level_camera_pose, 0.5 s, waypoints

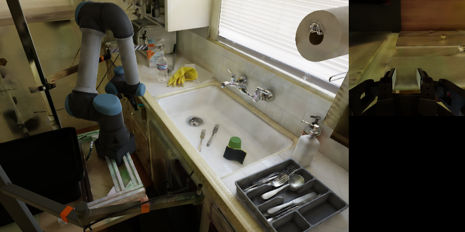R -268 848 1297, 19 98 12, -45 -2 89, 36. Camera 942, 0 58 81, 100 0 0
R433712574519598512455498589036

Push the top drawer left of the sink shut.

R437712576525596514455498589036
